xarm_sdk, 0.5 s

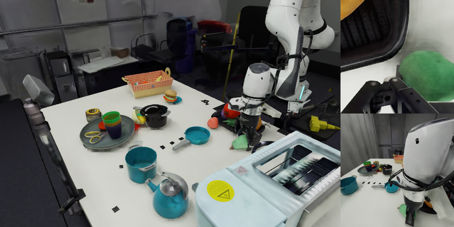R 533 109 13, 0 -1 -100, 26 97 -1, 59. Camera 1254 546 622, -52 -69 -50, -80 60 -1
arm.set_servo_cartesian([532.8, 109.3, 13.5, -179.6, 0.1, 165.1])
arm.set_gripper_position(569)

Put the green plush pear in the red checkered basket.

arm.set_servo_cartesian([532.3, 85.3, 110.7, -179.6, 0.1, 165.0])
arm.set_gripper_position(185)
